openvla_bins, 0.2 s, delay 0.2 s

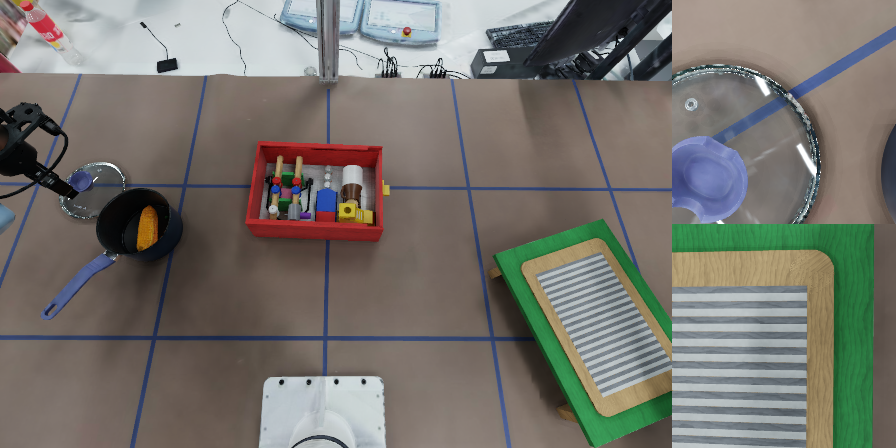R 647 121 537, -9 38 92, 95 -25 20, 43. L -620 -81 719, -3 37 93, 85 49 -17, 45. Camera 788, 1 -36 -93

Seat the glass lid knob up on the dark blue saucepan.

128 128 128 128 128 128 127 105 125 133 128 138 153 133
